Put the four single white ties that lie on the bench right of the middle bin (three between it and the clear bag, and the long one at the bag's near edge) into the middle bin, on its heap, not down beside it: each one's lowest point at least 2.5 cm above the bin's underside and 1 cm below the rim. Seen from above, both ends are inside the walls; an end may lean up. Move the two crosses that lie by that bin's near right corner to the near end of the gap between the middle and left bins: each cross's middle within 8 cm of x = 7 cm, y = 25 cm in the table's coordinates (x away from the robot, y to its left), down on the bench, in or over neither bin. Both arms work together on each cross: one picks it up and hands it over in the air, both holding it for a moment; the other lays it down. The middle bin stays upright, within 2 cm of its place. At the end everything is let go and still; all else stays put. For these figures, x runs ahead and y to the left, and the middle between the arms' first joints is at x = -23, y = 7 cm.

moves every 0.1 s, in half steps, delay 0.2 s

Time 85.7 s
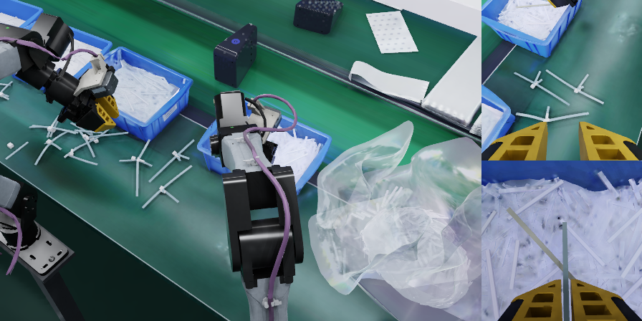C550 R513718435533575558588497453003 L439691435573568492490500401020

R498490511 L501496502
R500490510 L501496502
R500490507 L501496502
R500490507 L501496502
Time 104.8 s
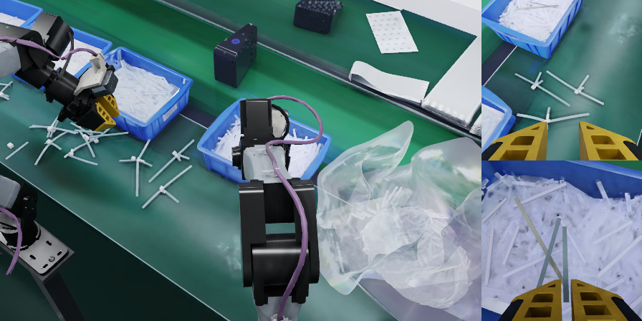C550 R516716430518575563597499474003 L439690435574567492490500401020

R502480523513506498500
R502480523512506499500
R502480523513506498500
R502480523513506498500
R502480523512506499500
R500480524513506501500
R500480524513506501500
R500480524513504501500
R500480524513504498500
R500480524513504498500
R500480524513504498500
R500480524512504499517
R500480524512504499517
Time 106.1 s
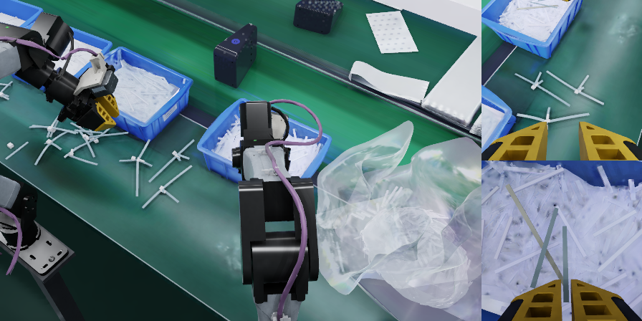C550 R516717429518576562596499474003 L439690435574567492490500401020

R500478524513504501510
R500472524514504499500
R499472526514504499500
R499472526514504499500
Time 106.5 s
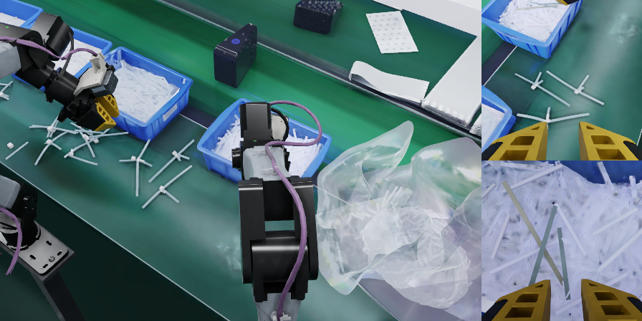C550 R517718429519576562596498474019 L439690435574567492490500401020

R499444523520504500500
R498416521524504500500
R510384497533502501500
R523352474542500499500
R545362440543496498500
R562386425545492497500
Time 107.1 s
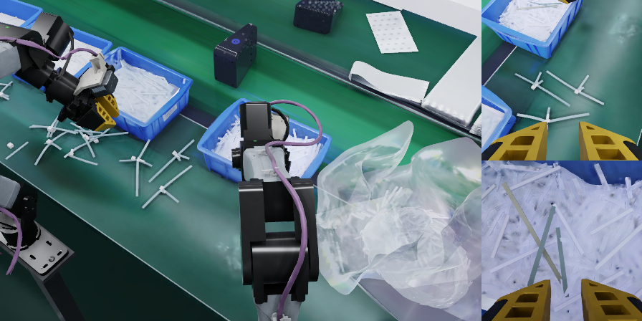C550 R517714426519575563596498473019 L439690435574567492490500401020

R577424419542490497500
R573444420539486496500
R562440425541480495500
R557430429544478493500
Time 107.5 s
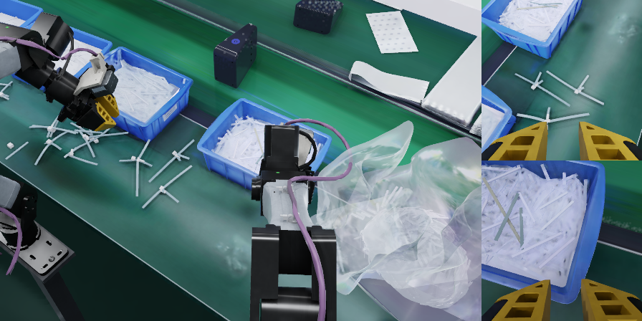C550 R530709406521570568596499471019 L439690435574567492490500401020

R557434429547476490500
R554446428548474487500
R545478435547474486500
R536500444547474483500
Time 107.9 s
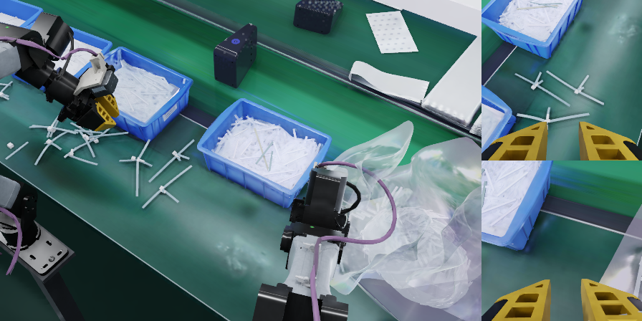C550 R543710388520564574596501473019 L439690435574567492490500401020

R521514468546474481500
R517512485545476477500
R511500515544476475500
R510496527542480477500
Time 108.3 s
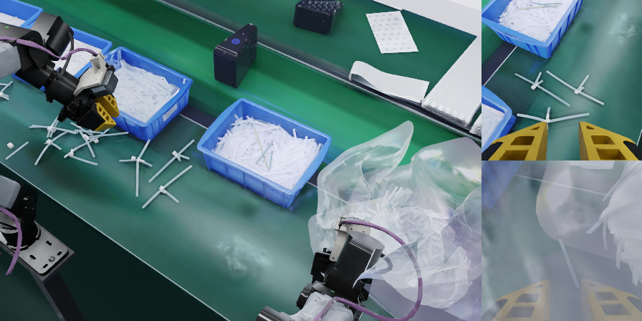C550 R548726372516560579597505477019 L439690435574567492490500401020

R510484537540484476500
R511476539540486476500
R515452541538490475500
R512444533534492478500
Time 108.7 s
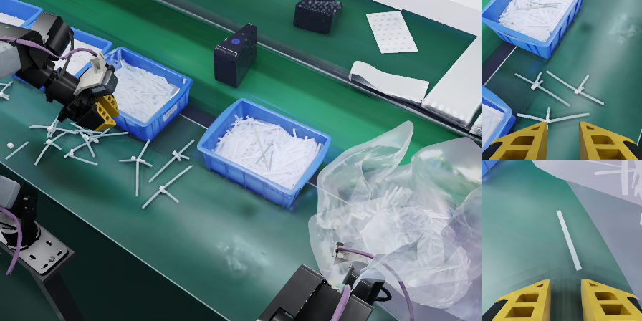C550 R548734373515554583598503481019 L439690435574567492490500401020

R508448524527492483500
R505452521524492485500
R502466516517492490500
R498472511514492492500
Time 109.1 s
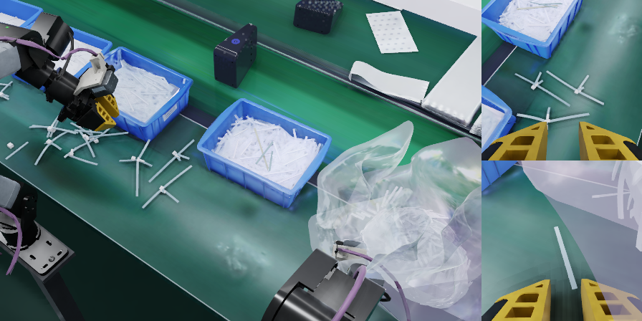C550 R549732375516549586598500481019 L439690435574567492490500401020

R497476510511492495500
R496480508509492496500
R495480506509492496500
R496478508511492495500
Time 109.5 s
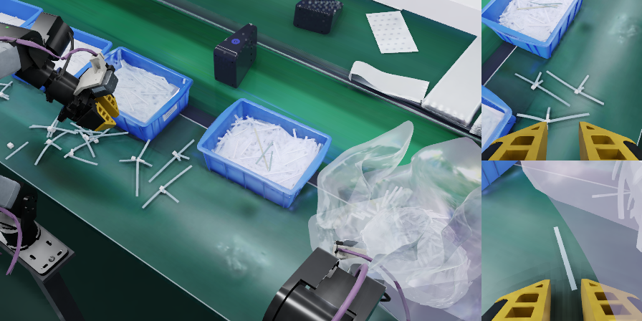C550 R549733375516549585598501482019 L439690435574567492490500401020

R497476510511492495500
R497476510512492493500
R497476510512492493500
R497474510512494493500
R497474510512494493500
R497474510514494495500
R497474510514494495500
R497474510514494495500
R497474510512494493500
R497474510514494495500
R498474511512494493500
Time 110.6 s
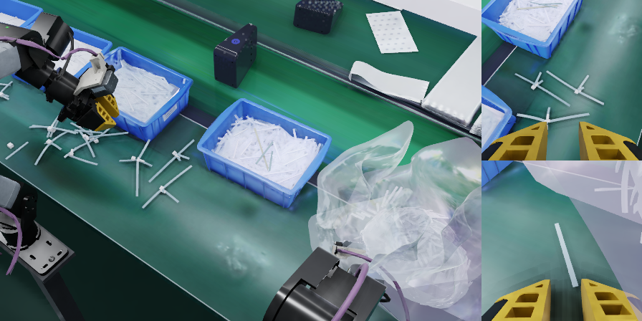C550 R549734375515550585598501482019 L439690435574567492490500401020

R499474513511494495500
R499474513511494495500
R501474512511494495500
R499474513511494495500
R509474509511498495500
R519476506508504494500
R523478518508502494500
R524480532508500494500
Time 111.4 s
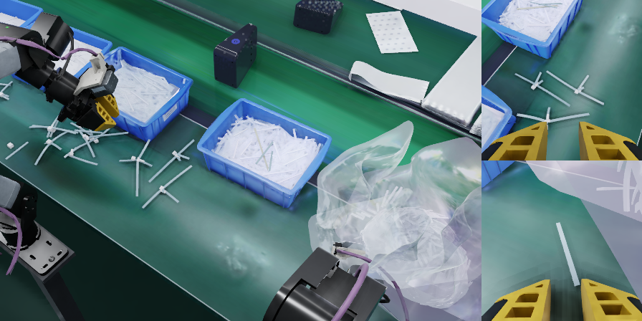C550 R549734374516550585598501481019 L439690435574567492490500401020

R521490532505500496500
R516502525502500499500
R508512511498500501500
R502522503494500505500
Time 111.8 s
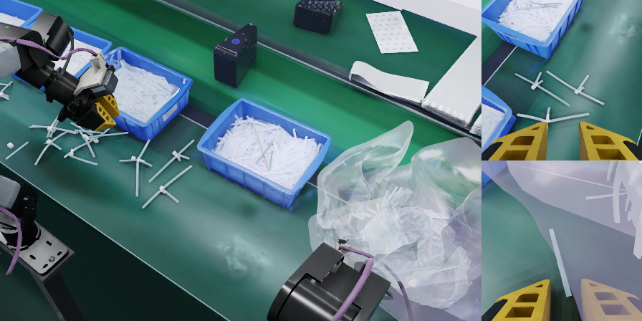C550 R551734377516549586598500481019 L439690435574567492490500401020

R501514502495500504500
R503508500495502504500
R502508499
R502508499
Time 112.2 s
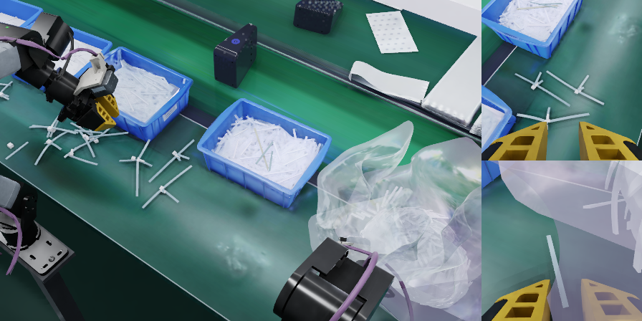C550 R552734378516548586598500482019 L439690435574567492490500401020

R502508499
R503508498
R502508499
R503506500
R503506500
R503506500
R503506500
R502506499
R502506499
R502506499
R502506499
R503506500
R502506499
R499506498
R499506498
R499506498
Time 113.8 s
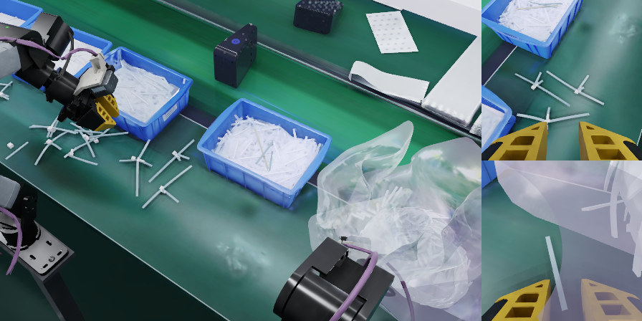C550 R552734378516548586598500482019 L439690435574567492490500401020

R499510496497500502495
R498514494495500504495
R498514494495500504495
R496514495494500502495
R496514495494500502495
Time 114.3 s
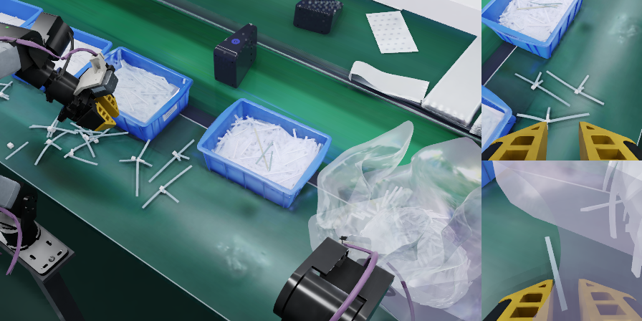C550 R552734378516548586598500482014 L439690435574567492490500401020

R498514494494500502495
R498512494495500504495
R497512492495500504495
R495512494
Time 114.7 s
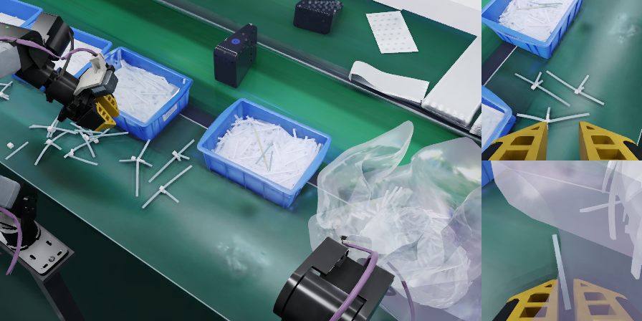C550 R552734379516548586598500482003 L439690435574567492490500401020

R495512494
R495512494
R497514492495500504508
R497514492
R497512492
R495512494
R495512494
R495512494
R495512494
R495512494
R495512494
R494512495
R485486489
R477460482
R467418475
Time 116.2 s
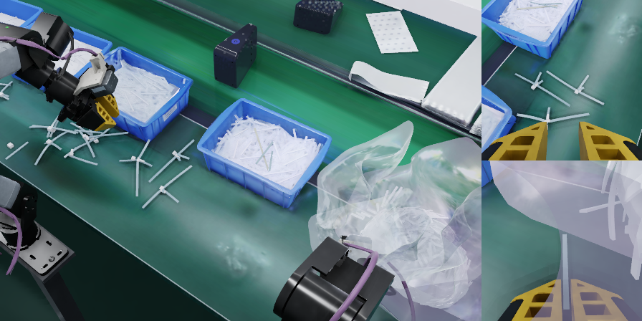C550 R552733378516549586598501482003 L439690435574567492490500401020

R460380475
R466360480
R478358486
R487360509
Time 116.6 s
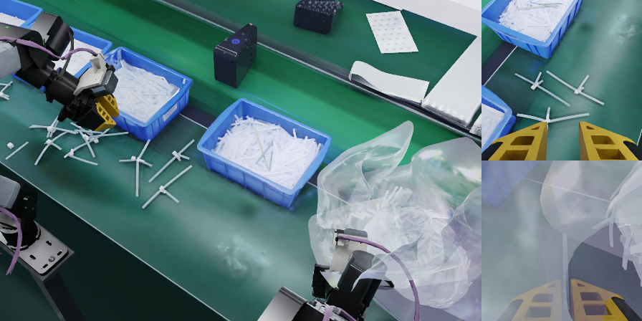C550 R546719374514551585599501483003 L439690435574567492490500401020

R486362525
R474396566500502500500
R466424599
R463454626504506499500
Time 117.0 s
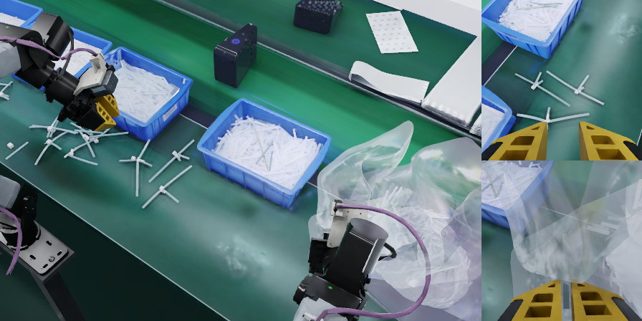C550 R542700377512554583599502484003 L439690435574567492490500401020

R471460637510510497500
R480448646519514496500
R478430657527514493500
R475422666531512495500
